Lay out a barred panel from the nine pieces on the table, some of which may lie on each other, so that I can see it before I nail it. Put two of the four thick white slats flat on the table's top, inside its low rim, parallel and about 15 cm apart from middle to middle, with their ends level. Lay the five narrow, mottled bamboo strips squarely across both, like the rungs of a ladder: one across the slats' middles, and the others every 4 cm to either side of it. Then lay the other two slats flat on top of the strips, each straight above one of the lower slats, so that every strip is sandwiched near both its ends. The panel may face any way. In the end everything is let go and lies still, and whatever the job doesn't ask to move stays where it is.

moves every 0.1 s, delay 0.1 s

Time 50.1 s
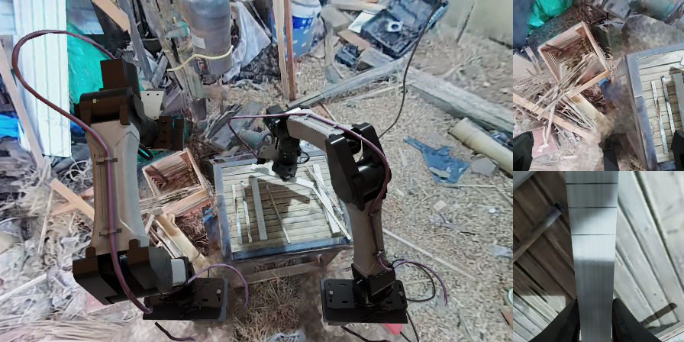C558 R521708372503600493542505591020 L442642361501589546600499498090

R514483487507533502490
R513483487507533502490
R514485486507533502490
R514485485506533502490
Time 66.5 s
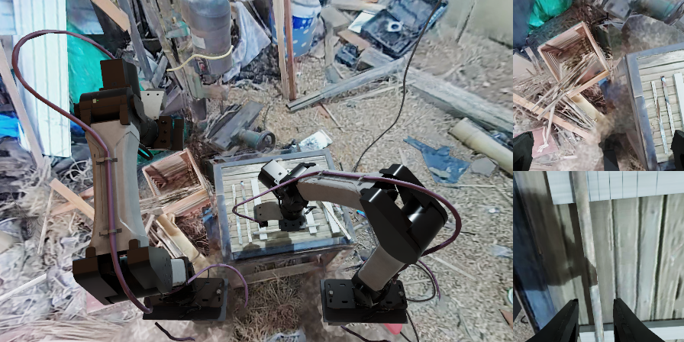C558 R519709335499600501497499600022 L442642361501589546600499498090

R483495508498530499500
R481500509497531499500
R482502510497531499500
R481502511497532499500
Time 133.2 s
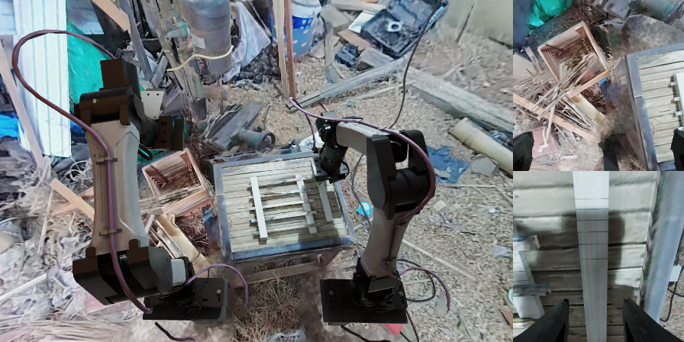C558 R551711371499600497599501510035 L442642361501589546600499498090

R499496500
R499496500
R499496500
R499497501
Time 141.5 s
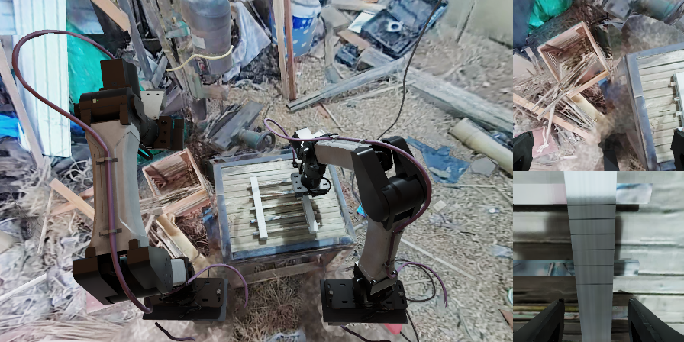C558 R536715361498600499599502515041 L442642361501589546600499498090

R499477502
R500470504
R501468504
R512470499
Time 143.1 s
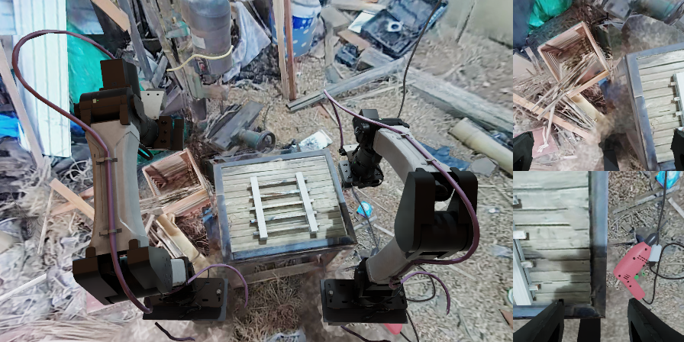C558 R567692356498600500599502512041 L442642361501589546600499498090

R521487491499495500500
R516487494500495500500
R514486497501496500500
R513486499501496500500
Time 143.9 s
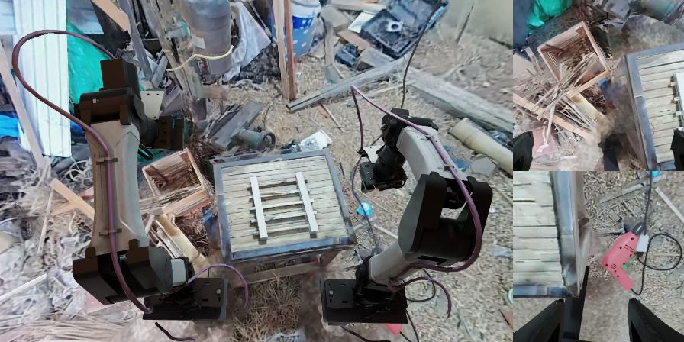C558 R577689352498600498599502513041 L442642361501589546600499498090

R508489500502498500500
R506490501
R504491502
R502492503
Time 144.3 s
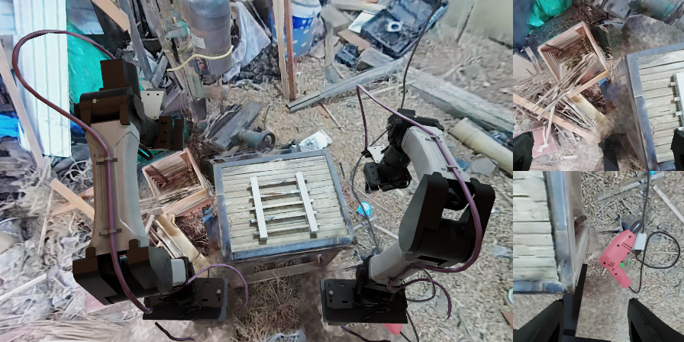C558 R579688351498600497599502514041 L442642361501589546600499498090

R501492503
R501492503
R501492503
R501494502
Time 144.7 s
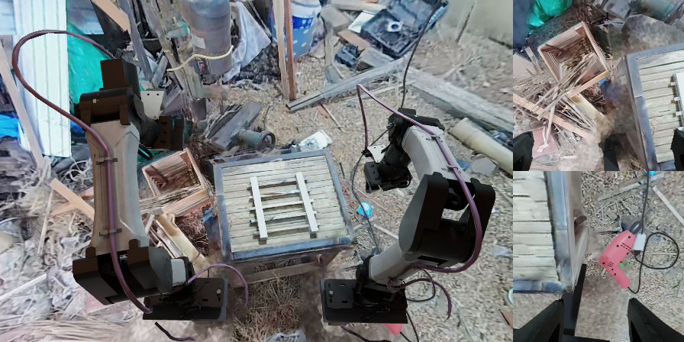C558 R580687351498600498599502514041 L442642361501589546600499498090

R500496501
hold
hold
hold
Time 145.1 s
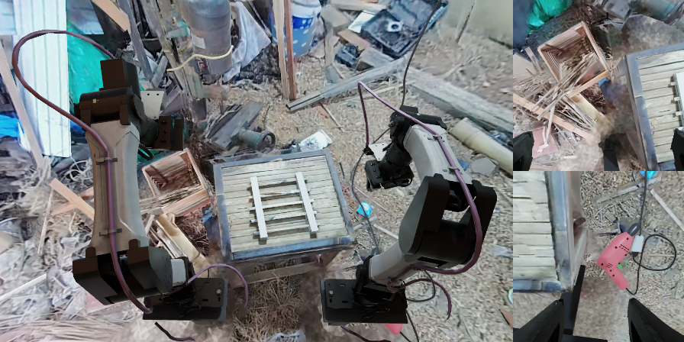C558 R580686352498600499599502515041 L442642361501589546600499498090

hold
hold
hold
hold
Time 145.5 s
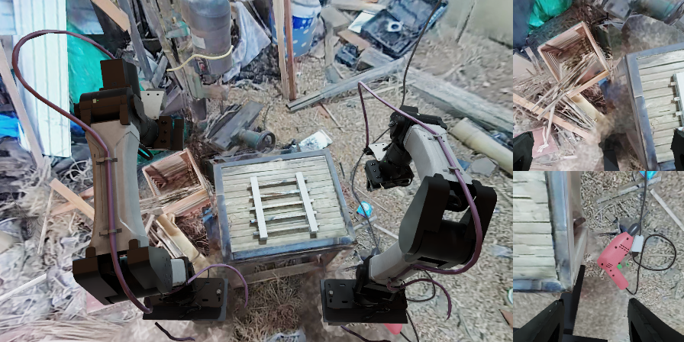C558 R580686352498600499599502515041 L442642361501589546600499498090

hold
hold
hold
hold
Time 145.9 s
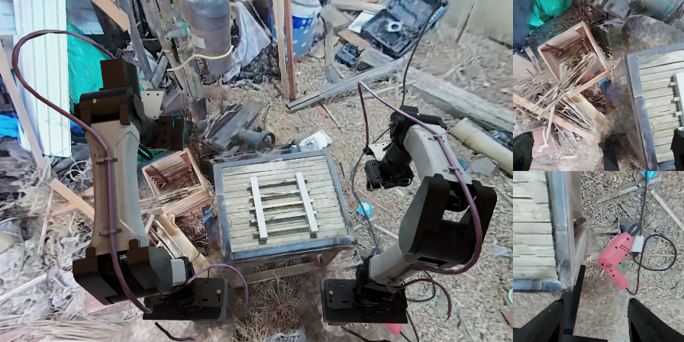C558 R580686352498600499599502515041 L442642361501589546600499498090

hold
hold
hold
hold
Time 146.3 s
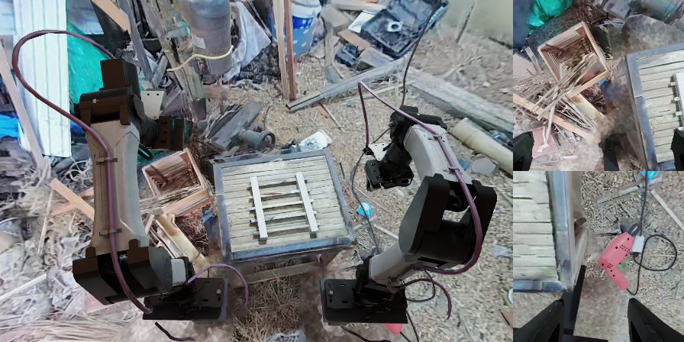C558 R580686352498600499599502515041 L442642361501589546600499498090

done
